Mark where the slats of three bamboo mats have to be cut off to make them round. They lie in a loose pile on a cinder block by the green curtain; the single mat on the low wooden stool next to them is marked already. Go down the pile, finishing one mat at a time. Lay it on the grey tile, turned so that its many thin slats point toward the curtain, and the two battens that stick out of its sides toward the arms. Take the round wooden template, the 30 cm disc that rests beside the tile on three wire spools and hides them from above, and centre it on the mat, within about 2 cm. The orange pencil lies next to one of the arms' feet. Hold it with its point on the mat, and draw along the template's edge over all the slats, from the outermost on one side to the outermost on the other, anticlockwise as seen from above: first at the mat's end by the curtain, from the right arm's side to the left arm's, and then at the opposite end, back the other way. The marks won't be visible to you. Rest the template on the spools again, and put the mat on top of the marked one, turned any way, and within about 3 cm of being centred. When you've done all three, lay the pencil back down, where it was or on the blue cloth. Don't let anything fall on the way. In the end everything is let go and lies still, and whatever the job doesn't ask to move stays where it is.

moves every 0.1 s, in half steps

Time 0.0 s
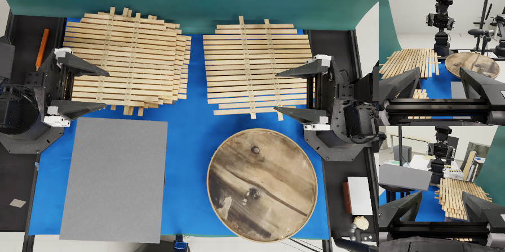C576 R553614300400495502503482598060 L468616300600498498498499400061

R497494480503494505500 L503510517500494512500
R496490463508488509500 L506518536502486522500
R494484426516482518500 L501526563501476539500
R494482403523480526500 L497530579501470551500
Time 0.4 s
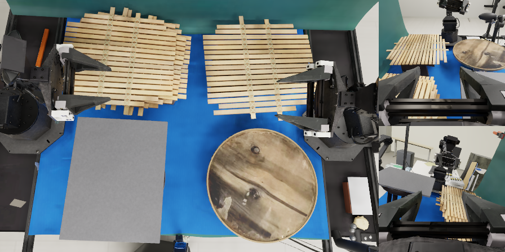C576 R552611292401486495499472596060 L468621306598517507507501400061

R503500402532490520500 L480534581498472562500
R510520421538506512500 L465532576493474565500
R522550451548518494500 L441524553483480567500
R530568477555524482500 L425518535476486567500
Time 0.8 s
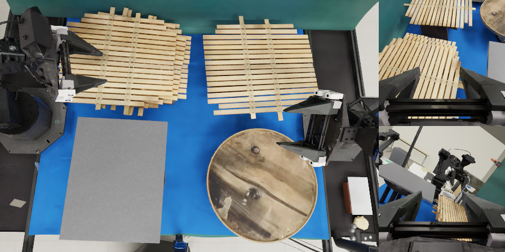C576 R554614280402483494505444583060 L460629318581556518520502402061

R538578488559526478500 L416518524467488560500
R543580490561524477500 L412522521458486557500
R551582487563524477468 L416536531451480549463
R555582487566524481468 L422546537447474544463
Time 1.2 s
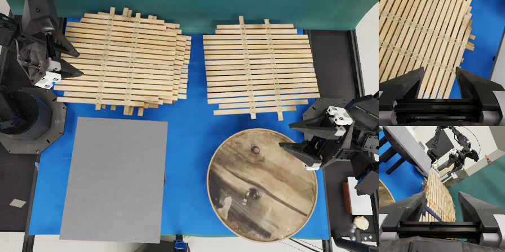C576 R561626278400495505507419558048 L446635322557582509529490405048

R572584486569524486480 L431556545444466535477
R583584486571522489500 L438564548445464529494
R599580486565516495500 L444556542442460512500
R606578489557512497500 L446548534441458499500
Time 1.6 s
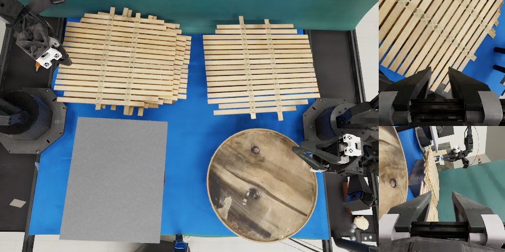C576 R577643274402500519503401514029 L432648332540591487555465424025

R603568492540506501500 L448538525441456485500
R596558495525502503500 L452528521443454476500
R592552497512498504500 L458516519449452468500
R591550498505494504500 L460508520455452462500
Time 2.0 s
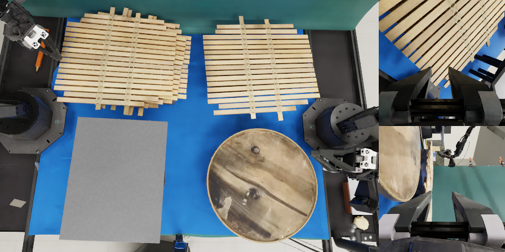C576 R594654272402495519505400497029 L423654336557578473565438457025

R583550486500486500500 L463498523464450454500
R575550477497480495500 L463490528469448451500
R545542455496472486500 L463484528478450450500
R521532440495464477500 L465480527486454450500
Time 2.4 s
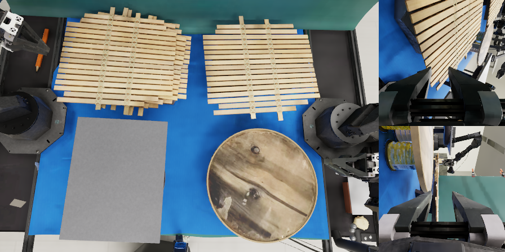C576 R605662267400499506500400497029 L415654341582555483554416488025

R504520439497466476500 L473480521492464460500
R499512444496470479500 L479482515497472472500
R498506466496480486500 L493486507501486483500
R498502485496490493500 L499490503501494490500
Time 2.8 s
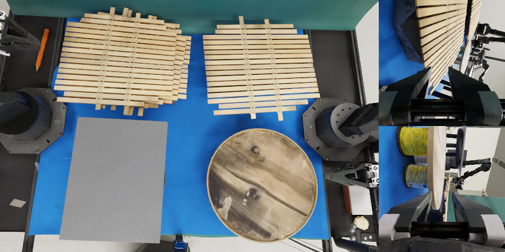C576 R606665258401510491490401497029 L411653344590543494543410498025

R497498499 L504492500501498494500
R495498503 L504494500
R495496503 L504494500
R495496503 L503494498
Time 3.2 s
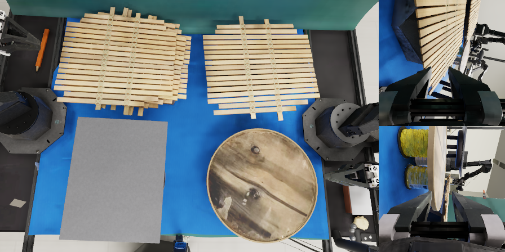C576 R605665258401510490490401497029 L411653344591542494542409499025

R497498502 L503494498
L502496499
hold
hold
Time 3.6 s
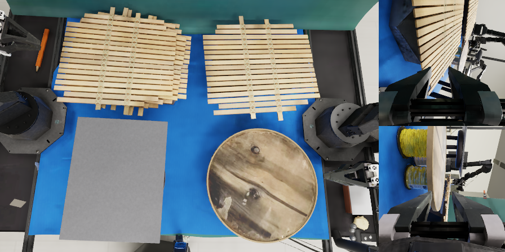C576 R605665258401511490490401498028 L412652344591541495541409499025

hold
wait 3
L504518502499500484500
L507538503498500471500
L510562505495500454500
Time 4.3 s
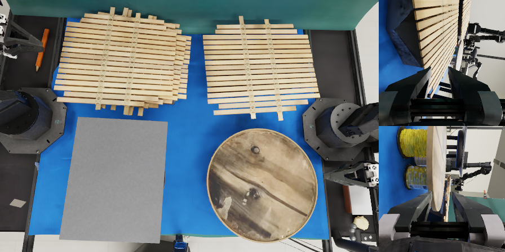C576 R605665258401511490489401498028 L412656344595530494530405496025

L511576507492500441500
L519566505492500449500
L528550499493500462500
L536526497496500482500
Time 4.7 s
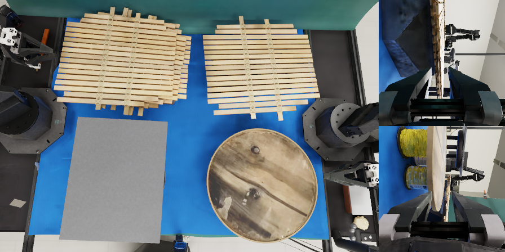C576 R605665258401511490489401498028 L415667346600503495502400498025

L544510491496504493500
L545500489
L544498487
L529498489
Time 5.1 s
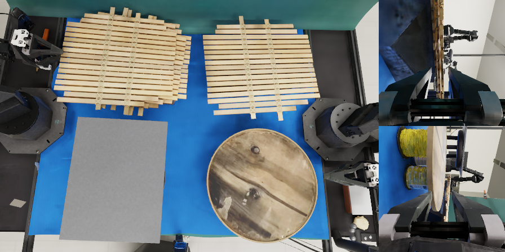C576 R605665258401511490489401498028 L422667346600500495500400500025

L517498489
L508498490
L505498490
L505498490500502500476
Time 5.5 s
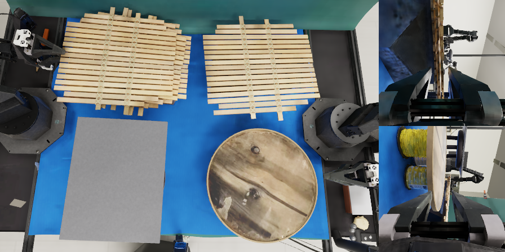C576 R605665258401511490489401498028 L422667346600500495500400500025

L505498490500504500476
L505498492500502500488
L503498493500504500495
L502500496500502500495
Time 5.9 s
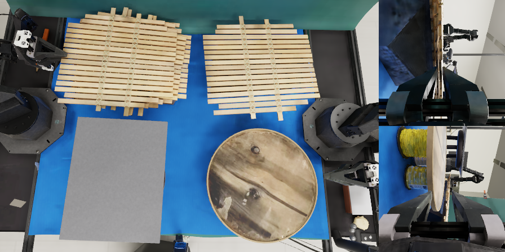C576 R605665258401511490489401498028 L423667345600500494500400500006

L501500497500500500495
L500480500501500497495
L500460500
L504430510499500494495
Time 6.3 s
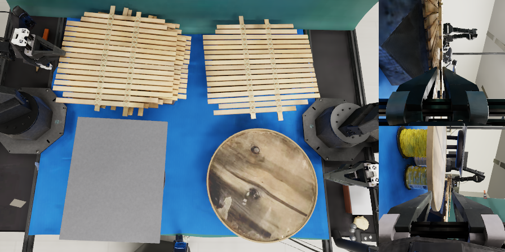C576 R605665258401511490489401498028 L423663345600500493500400499006

L506410517497500492495
L511398517500500493495
L512396516
L510416513
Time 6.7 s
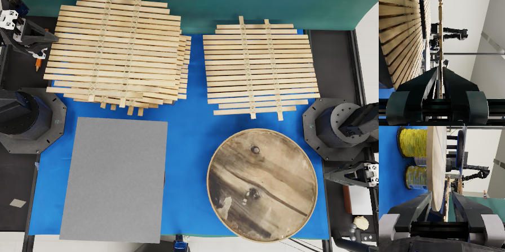C576 R605665258401511490489401498028 L425649345600498493498400502007

L507434512
L501462513
L498480515
L496490517
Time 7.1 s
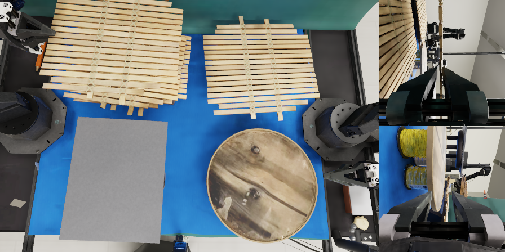C576 R605665258401511490489401498028 L427641345600497492497400501007

L497492514
L497492514
L497492514
L496494509
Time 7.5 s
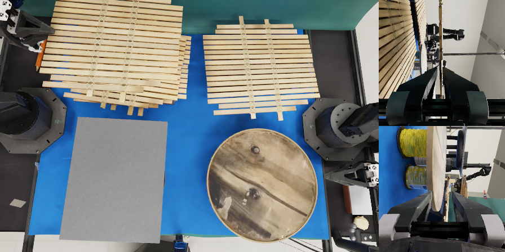C576 R605665258401511490489401498028 L427641346600497493497400500007

L497498507
L498500504
hold
hold
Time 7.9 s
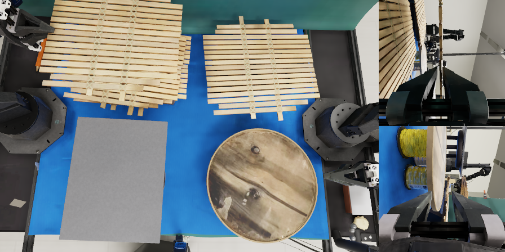C576 R605665258401511490489401498028 L426640347600497493497400500007

hold
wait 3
L512498493500514500495
L521496485501530502495
L538492467499552503495
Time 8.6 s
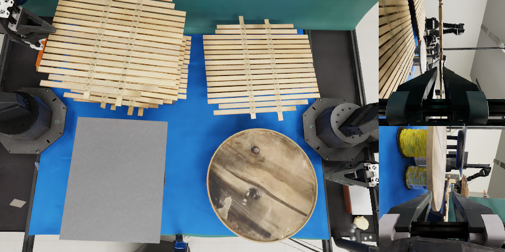C576 R605665258401511490489401498028 L429640346598497483497400500007

L548492456500568504495
L553492448502576503495
L553492446502580503495
L554494443502580503495
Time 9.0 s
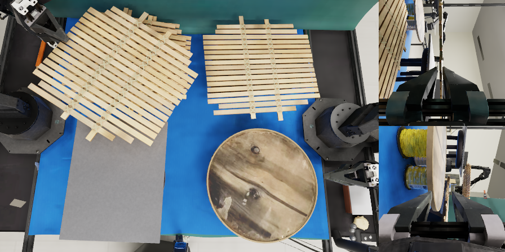C576 R605665258401511490489401498028 L438638337581499441499400501007

L554494439502580503495
L553498434501580502495
L552500428501580502495
L557504418503578501495
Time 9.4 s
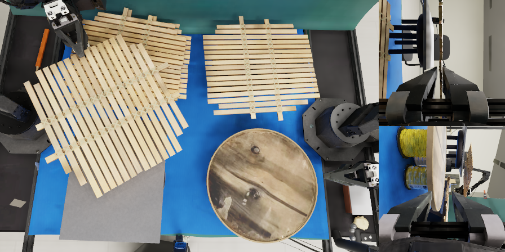C576 R605665258401511490489401498028 L448638326544500410500400500007

L564506409503574501495
L567512402503562501495
L568516401502548499495
L567518407502534499495
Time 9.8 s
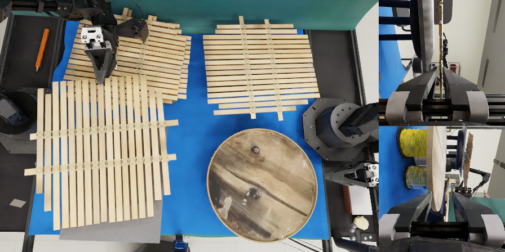C576 R605665258401511490489401498028 L460640309509500400501400500007

L563518412502524499495
L548518433502516499495
L534518453501510497495
L519522474
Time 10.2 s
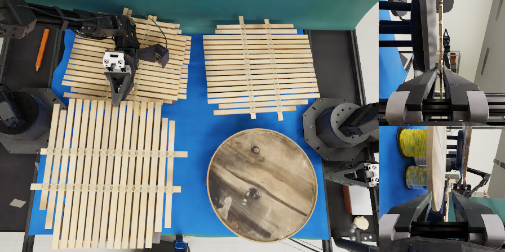C576 R605665258401511490489401498028 L467644298499500400502400500007

L509524485
L505516492
L501506494
L499500494501500497519
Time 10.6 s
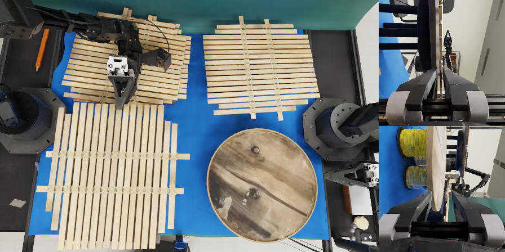C576 R605665258401511490489401498028 L469647297499499400501400501008

L499498494501500497519
L499500494502502499514
L497500495
L498500497
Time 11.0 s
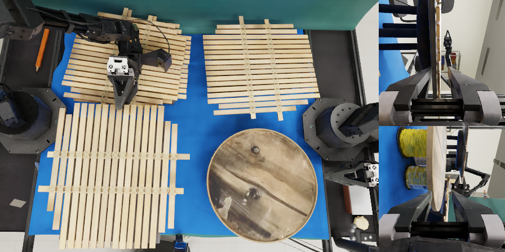C576 R605665258401511490489401498028 L469647297499499400501400501024

hold
hold
L499502517
L499504536
L501488547512498497500
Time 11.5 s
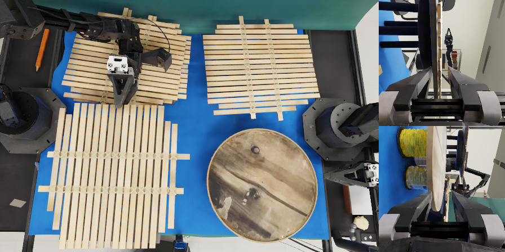C576 R605665258401511490489401498028 L468647299497501400501400499024

L504474552525498499500
L503446538546498498500
L502424527561500495500
L503428517555498494500
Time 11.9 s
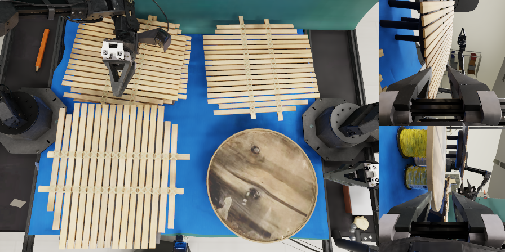C576 R605665258401511490489401498028 L468639305497526403501403474024

L505444511543498494500
L504468507524500497500
L506484506512500497500
L505492504
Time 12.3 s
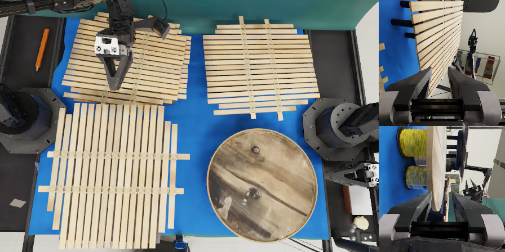C576 R605665258401511490489401498028 L468634306498539408500408461024

L505492504
L504492502
L504494502
L504496502
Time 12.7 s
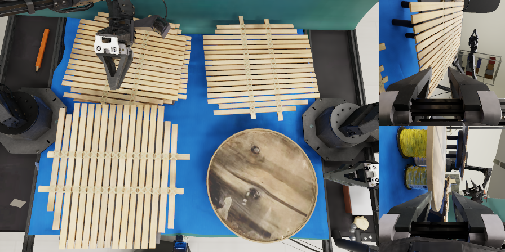C576 R605665258401511490489401498028 L469633306498540408499408460024

L503498501
hold
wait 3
R498518504 L490500514509490504500
R495538508 L477500528520482506500
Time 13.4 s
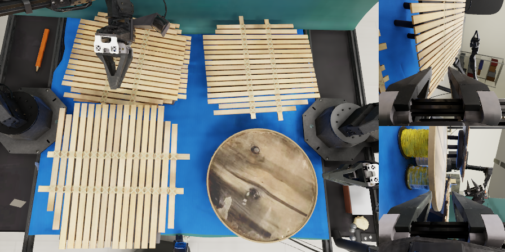C576 R605667258401511490489401499028 L468633307500544410501410456024

R483538506 L454504555535464511500
R471526506 L435510573546452517500
R462512503 L411514592558434521500
R457504503 L392520600565424526500
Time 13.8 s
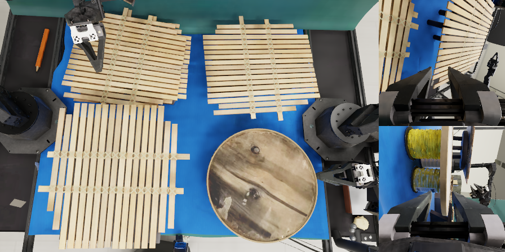C576 R601671258401511489489401499028 L457632320521569431525428435024

R459500502 L374522601568416526500
R459498502 L366522599568412526500
R473498502 L358524590563410527500
R486498504 L353526582559410527500
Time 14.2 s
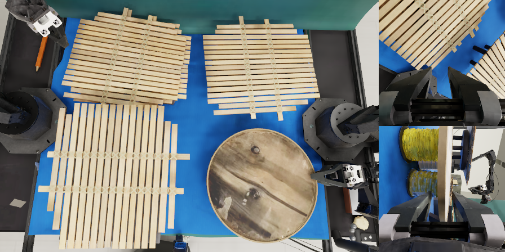C576 R595671258401511490489401499028 L434632336535592482568462438024

R496498505 L360544582547420527515
R496498505 L369560586535428530515
R496498505501500502472 L390582589515444528508
R498498504500500500472 L407594588502454527500
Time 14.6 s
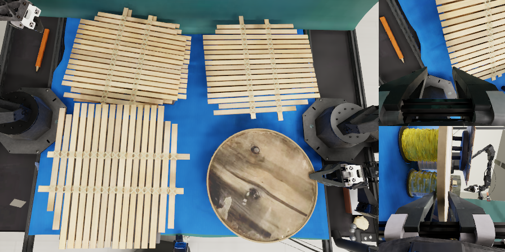C576 R595671258401511489489401498015 L415638348524596514591483462037

R499500503500500500486 L419610578490466522500
R499500503500500500491 L423620566483472522500
R499500503501500502491 L422628548479478520500
R499500503500500500491 L421632535478482518500
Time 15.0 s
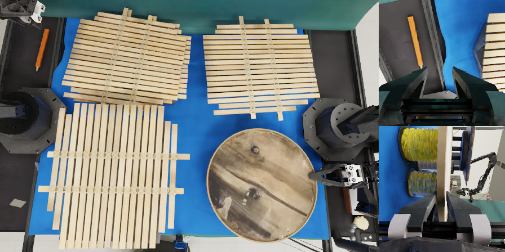C576 R595671258401511489490401498010 L401658362509599512598494481037

R499480503500500514491 L424624521479484515500
R500462500498500527491 L430614508480488513500
R502450499496500535491 L445590499482492509500
R502450496496500535491 L457570491485494507500
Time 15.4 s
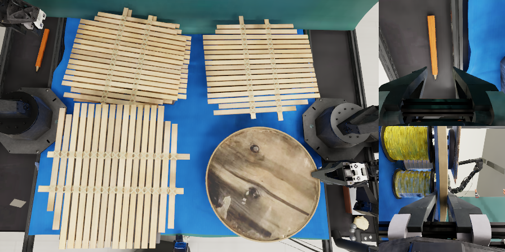C576 R594665259401497490503400499010 L391673366503600504599498489037

R504468495496500524491 L473544486489496505500
R504482495497500514491 L484530486490498504500
R504494495 L489522486492500503500
R502496496 L490518487495500503500
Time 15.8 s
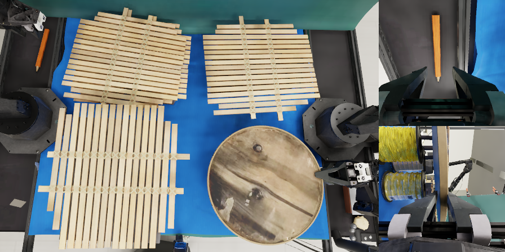C576 R594663259401490489510401500010 L390676366502600503599499490037

R502496496 L492518486495500503500
R502496496 L490516487494500501500
R502496496 L494512490494500501500
L496508493
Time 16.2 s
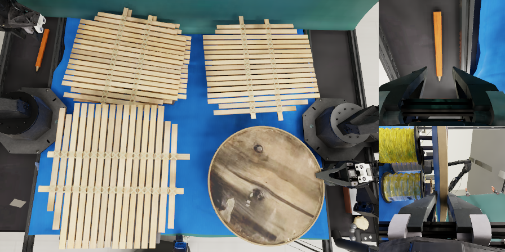C576 R595662258401489489511401500010 L389677364501600501599499490037

L498504497
hold
hold
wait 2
R489484505500498504491 L499520506
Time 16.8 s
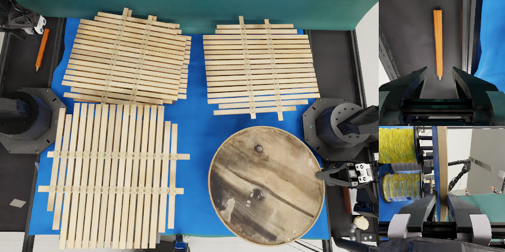C576 R595662258401488489512401500010 L389678364501600500599499489037

R475468509500494507491 L500542512
R465452515500494512491 L499560517500498500500
R459444518498496513491 L498568520
R458438516499502510491 L498558513
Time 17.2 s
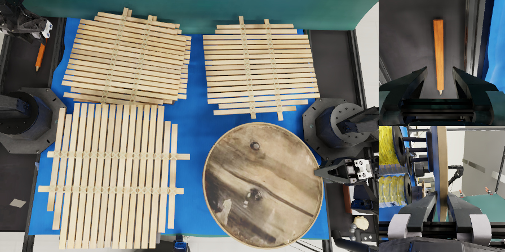C576 R589654260402482487518402502010 L389688367501600499599499489037

R459434514500508507491 L499544510
R458432512500514504491 L499534503
R459432509501518502491 L498530501
R455438507499520498491 L498516501
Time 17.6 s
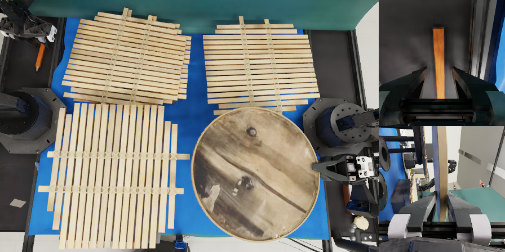C576 R582644262402480496520402498010 L389694368501600499599499489037

R451442504496520498491 L498506501
R436452502495520496491
R421458502495520496491
R408470500494520494491
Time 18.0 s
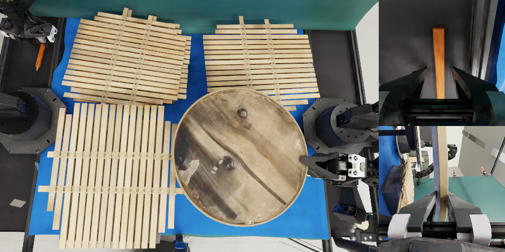C576 R572636266402483512517402495010 L388695368501600499599499489037

R401476500494516494491
R395484494494510494491 L500502500501498502463
R393486491495506496491 L500502500501498502463
R387488485 L502502499500498500476
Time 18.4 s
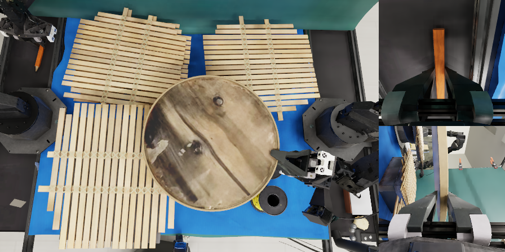C576 R552634270404488526511401496010 L388695368500600500600500490013

R382490484499498498491 L503498498500498500489
R378490481 L503498498500500500489
R377490480498494501491 L503498498500500500489
R378492474499490503491
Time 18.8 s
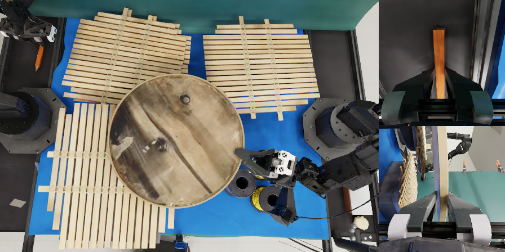C576 R532635270404491527508400495010 L388695368500600500600500491013

R378492470498488504491
R386494465496486505491 L502480496
R396496461496484505491 L502460492
R411502447496478505491 L502438492
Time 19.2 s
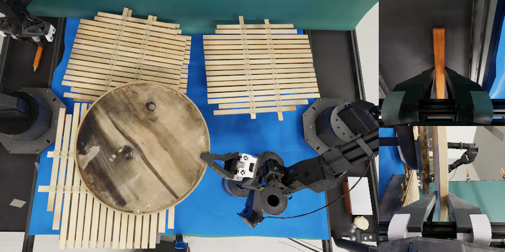C576 R514639267403492522507400496010 L388691366500600498600500491013

R422504438496474505491 L500426493
R439500439497474507491 L499432498
R452496445499476506491 L500440504
R470488462499484506491 L499460510506500499490
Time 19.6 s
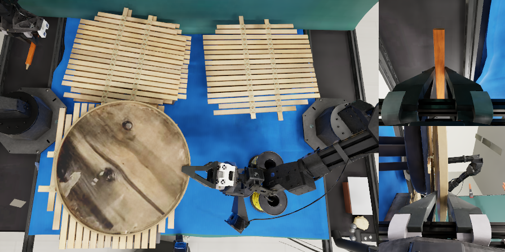C576 R505643260401492510508400497010 L388682363500600497600500491013

R483484476498492504491 L498476513506500499490
R489480483498494504491 L500486514506500499490
R491480482498494504491 L498488515
R492480484498496504491 L498488515
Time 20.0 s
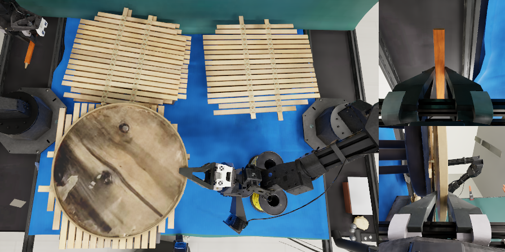C576 R504643260401492509508400498010 L388681364500600498600499491013

R492480484498496504491 L500490512
R494482487 L500494507
R498486489 L500496504
R499488494
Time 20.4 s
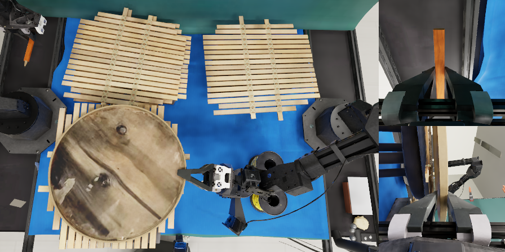C576 R503642259401491508509400498010 L388680365500600500600499491013

R500490496
R501492494
R502494496
R502494499
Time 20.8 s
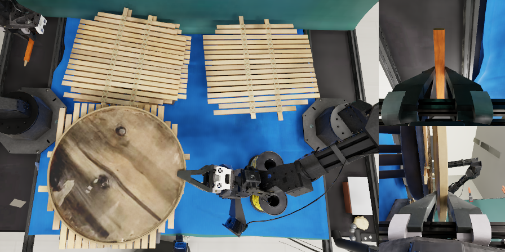C576 R503641258401491508509400498010 L388679365501600500600499491013

R500496500
R501494502
R501496502
R501496502
R501496502
R501496502
R501496502
R501496502
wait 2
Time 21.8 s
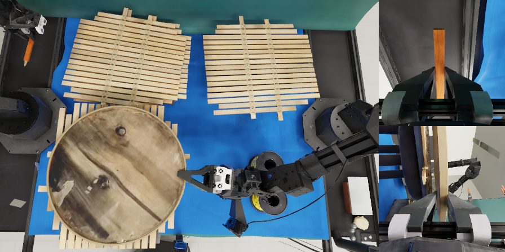C576 R503641258401490508510400498010 L388679365501600500600499491013

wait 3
R498506501 L501480497
R499512503 L501458494
R499516503 L507422493
R498522501 L513396490
